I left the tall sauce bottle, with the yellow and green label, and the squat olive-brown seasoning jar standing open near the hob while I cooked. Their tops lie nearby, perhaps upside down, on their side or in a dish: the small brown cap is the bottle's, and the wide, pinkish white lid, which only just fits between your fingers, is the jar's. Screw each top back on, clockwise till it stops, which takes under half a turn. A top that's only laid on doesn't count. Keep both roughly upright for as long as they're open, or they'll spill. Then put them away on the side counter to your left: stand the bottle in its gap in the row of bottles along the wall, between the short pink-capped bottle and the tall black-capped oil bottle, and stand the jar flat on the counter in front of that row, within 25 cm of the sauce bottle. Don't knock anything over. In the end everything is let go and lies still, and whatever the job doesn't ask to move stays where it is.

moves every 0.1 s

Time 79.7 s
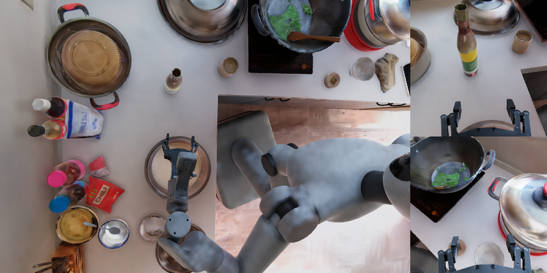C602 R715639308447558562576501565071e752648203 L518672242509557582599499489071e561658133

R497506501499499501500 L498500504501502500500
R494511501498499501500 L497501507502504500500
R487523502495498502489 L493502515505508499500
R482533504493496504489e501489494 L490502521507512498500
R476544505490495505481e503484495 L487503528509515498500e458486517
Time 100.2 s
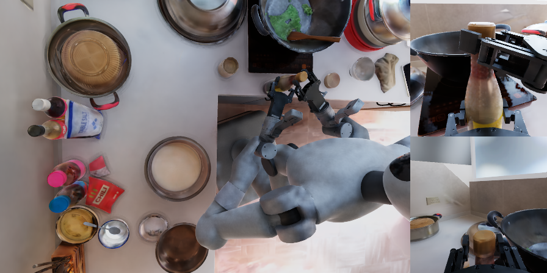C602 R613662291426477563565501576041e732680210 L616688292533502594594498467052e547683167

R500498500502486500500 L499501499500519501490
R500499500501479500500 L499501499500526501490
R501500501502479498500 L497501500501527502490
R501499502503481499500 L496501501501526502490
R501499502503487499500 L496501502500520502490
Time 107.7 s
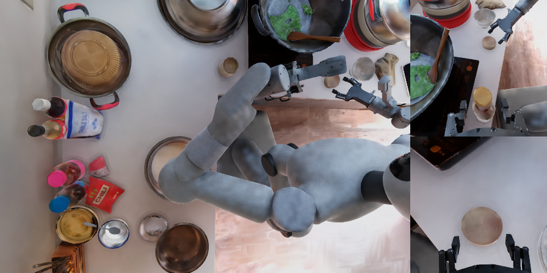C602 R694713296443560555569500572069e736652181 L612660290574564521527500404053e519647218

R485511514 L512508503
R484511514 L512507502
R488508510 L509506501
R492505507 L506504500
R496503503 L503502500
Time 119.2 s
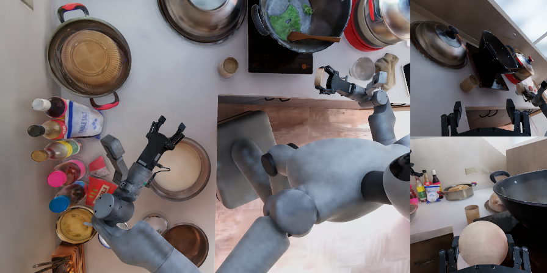C602 R646682296404491526526509596068e732677202 L514655256556519580564428472070e529621148

R467471499513499508490e490514511 L561503524498513479500e487498517
R466471498514499508490 L564503524497513479500e485499521
R466468499514499509490 L565504525496514478500
R466468499514499508490 L565502525497514478500
R467470498514499508490 L563503523497513479500
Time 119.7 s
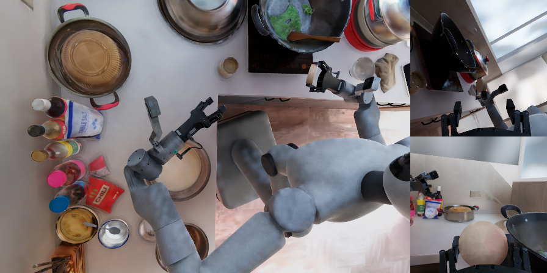C602 R628669295406473520524488596068e723686208 L546655269576495565524409465070e521624160

R469471498513499508490 L560503521497513480500
R470472499512500508490 L559503521498513480500
R470471499513500508490 L559502522498513480500
R469471499513499508490 L561502522497513479500
R468470499514499509490 L564501523497514478500
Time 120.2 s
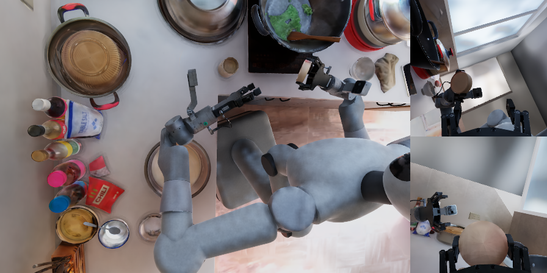C602 R612657294410458511526469592068e711694217 L576654280581467548481407468070e514636181

R471472499512499508490 L559502521498513480500e501545549
R475475499510499507490 L550502518498511483500e508548541
R484482499508500505490 L531502512498506488500
R491488500505500504490 L520502507499504493500
R497493501 L508501504500502497500
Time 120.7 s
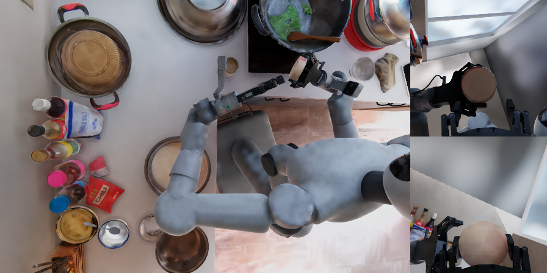C602 R602649294414450504528459587068e701698224 L595655287578450538457413475070e516651198

R500496501e504500505 L503500501
R501497500e506499503
R501498499
R501497500
R502497500
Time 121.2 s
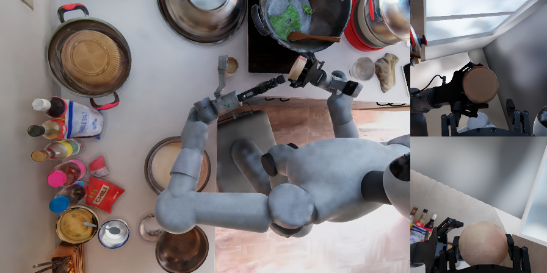C602 R602649294414449504528459587068e702698225 L595655287578450537456414475070e516652198

R502498500
hold
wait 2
L503499503
L506497505
L509493508500499500500
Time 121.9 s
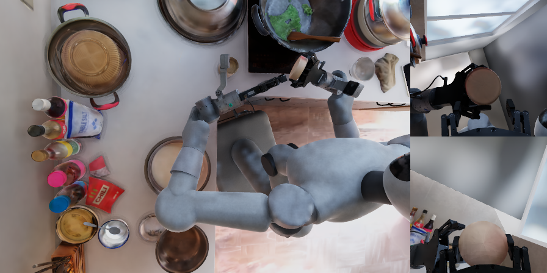C602 R602648294414449504528459587068e702698225 L597655289578450538457413475070e517653200

L512491511
L511491509
L508493506e503508501
L504496503e502507497
hold
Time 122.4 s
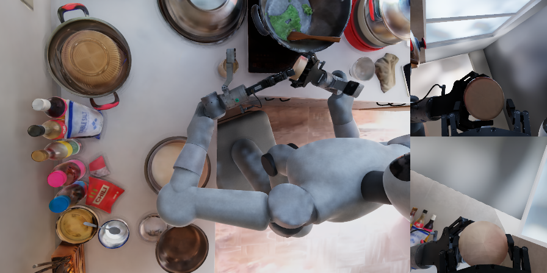C602 R602648294414449504528459587068e702698225 L600652292578450538457413475070e518655201

hold
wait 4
L502498502
L504496504500499500500
L506494506
L507493506
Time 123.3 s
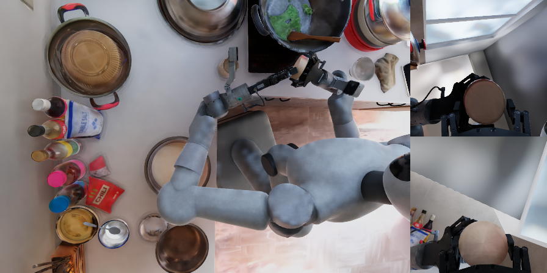C602 R603648294415448505529460587068e702698225 L602651294578450539457413475071e518655202

L507494506
R497502497 L507494505
R498501498 L504496503e502506499
L501498501e502505497
L500500500500499500460
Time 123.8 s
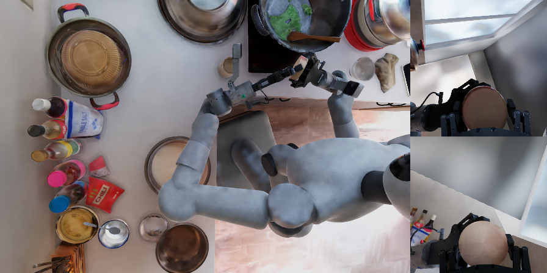C602 R602648294414449504528459587068e702698225 L604649295578450538457413474070e519657203

L500500500500500500460
L500500501500500500460
L500500500500500500460
L500500500500500501460
hold
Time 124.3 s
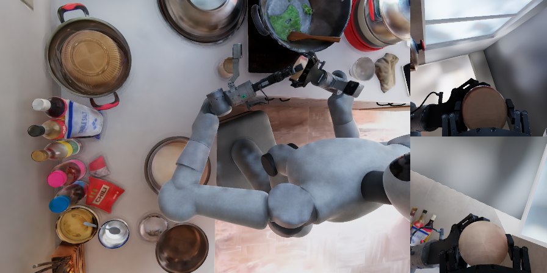C602 R602648294414449504529459587067e702698225 L604648295578450538457413474068e519657203

hold
hold
hold
R500500500500500499514
hold
hold
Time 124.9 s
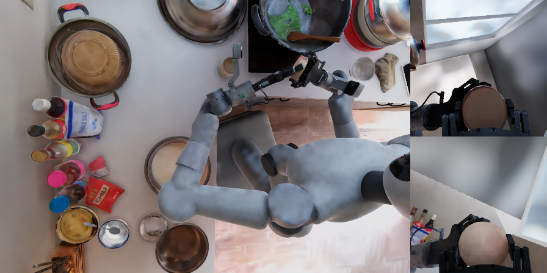C602 R602648294414449504528459587069e703698225 L604649295578451538458413474068e519657203

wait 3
R502502500
R505503500
R512505499
R518508498
R518512496499500498500
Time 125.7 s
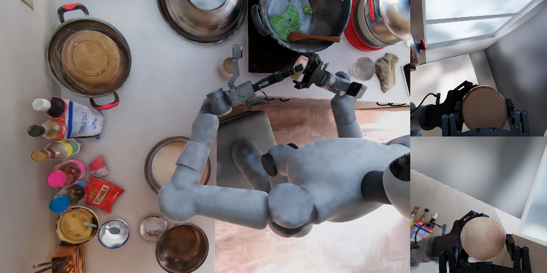C602 R607651293414450504528459587069e707697224 L604649295578451538458413474068e519657203

R516515495498499496500
R509519493497497491500 L498503501502500503490e502505497
R502523491496495487500 L497506502504500506490e502505498
R497524489495494485500 L494512506507499513490
R494524488494494483500 L493516507511499520490
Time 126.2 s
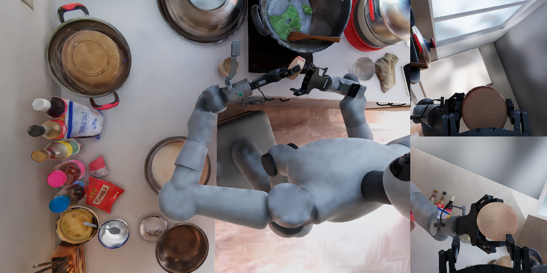C602 R609662289405469500512462592069e716693223 L603653296585460535471410467068e519657203

R493523487494493483500 L489517509514499523490
R493523487495493484500 L487519510515499525490
R493522490494495483500 L487519511515499525490
R493521492493496482500 L487518510515499525490e499495503
R494516496494498484500 L482520509516500526490e498495501
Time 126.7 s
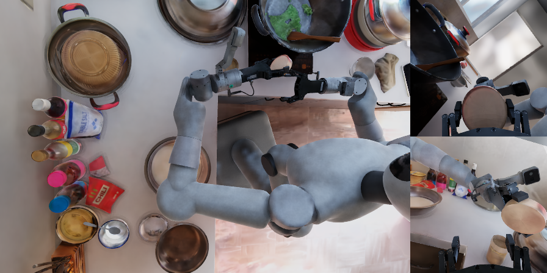C602 R606673284400497493494472596069e723690228 L598663300595491529509417444068e517653206

R495511500494500485500 L477522508516500527490
R495509504492502484500 L469524505515501527490
R495508506492503483500 L464525501515503526490
R495507506493504484500 L457529500515503526490
R495506506493504485500 L452531499515504527490
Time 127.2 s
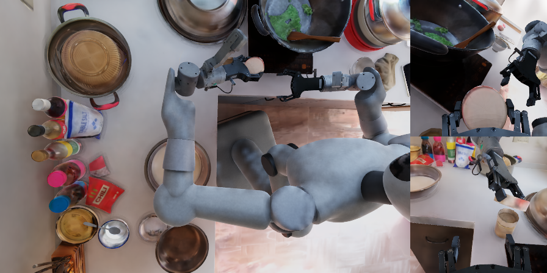C602 R603680286405530496493492599069e723689239 L579679301590535527541455421068e515646205

R495506506494503487500 L452530499515504527490
R496505506495502488500 L455528499514504526490e498495490
R497503504496501492500 L460526498512504523490e498497489
R498501503498501496500 L464523499512503520490
L475517499508502514490
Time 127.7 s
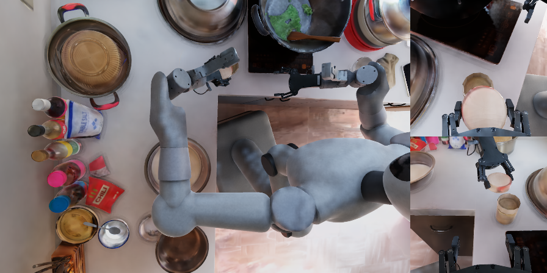C602 R602683288410544496495500600069e720689249 L558693300571562533547495412068e514643200

L486509498504501508490
L495504500502501504490
L498502500
hold
hold
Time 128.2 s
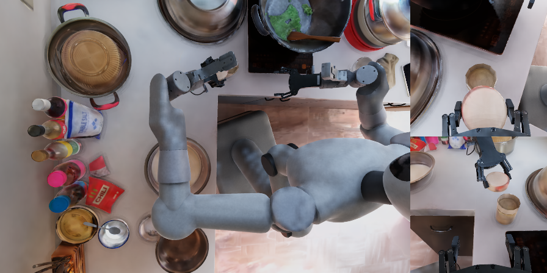C602 R602683288410544496496500600069e720689249 L555695300568565535546500411068e514642199

L507502503
L513502507
L522503511
L526504513
L525503511
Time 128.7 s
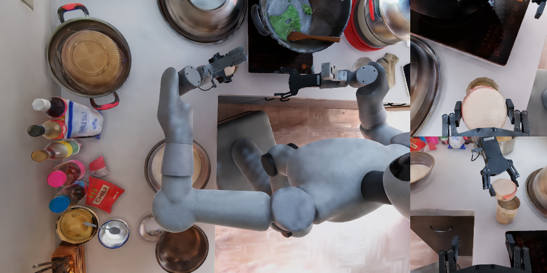C602 R602683288410544496496500600069e720689249 L564696305567565535546500411068e514644203

L520503509
L514504507
L511503505
L506502502
L503502500
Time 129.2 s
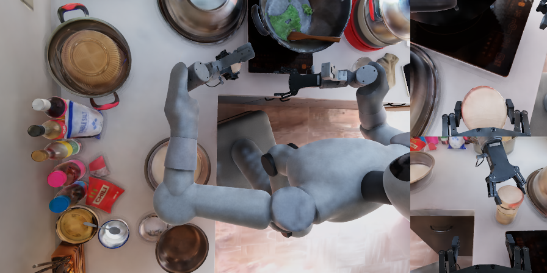C602 R602683288410544496496500600069e720689249 L569697307568565535546500411068e515645206

hold
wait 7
L500501500
L500502500
L500503500
L500503500
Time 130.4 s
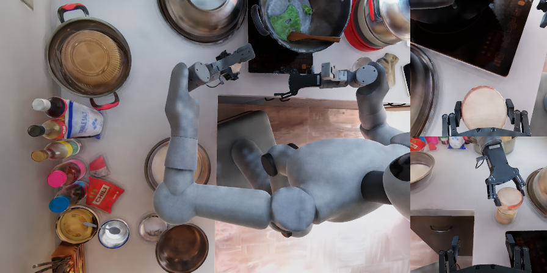C602 R602683288410544496496500600069e720689249 L569698307568565534546500411068e515646207

L499503500
L499504500
L499504501
L500503501
L500503500
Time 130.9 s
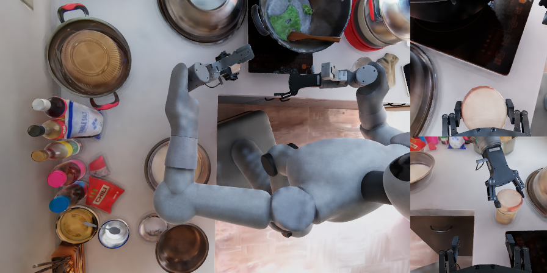C602 R602683288410544496496500600069e720689249 L569700307568565534546500411068e516646207

L499503500
L499503500
L499504500
L499504500
L499502500
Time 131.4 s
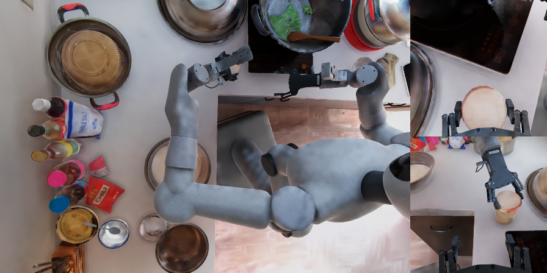C602 R602683288410544496496500600069e720689249 L569701307568565534546500411068e516647207

L499502501
L499503501
L500504500
L500504500
L500500500
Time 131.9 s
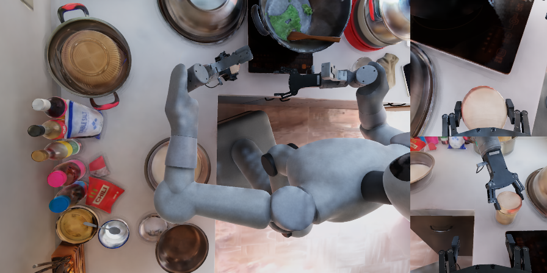C602 R602683288410544496496500600069e720689249 L569702307568565535546500411068e516647207

hold
hold
hold
L500500500500500500514
hold
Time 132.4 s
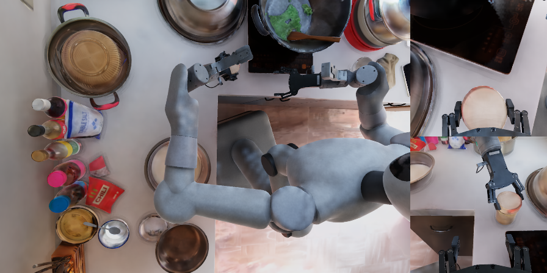C602 R602683288410544496496500600069e720689249 L569702307568565535546500411069e516647207

hold
hold
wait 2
L496501498501500499500
L492502496
L485506493502499497500
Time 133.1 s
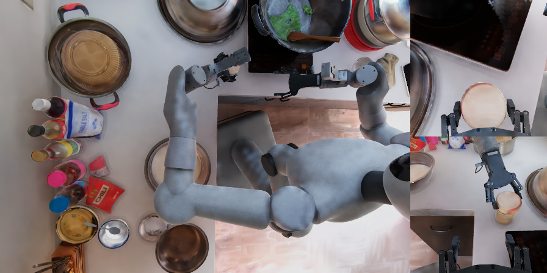C602 R602683288410544496496500600069e720689249 L568703306569563535545501411070e516647206

L483508492503500494500
L486517494503499493500
L491523497504499492500
L498525499503500491500
L503525501503500492500
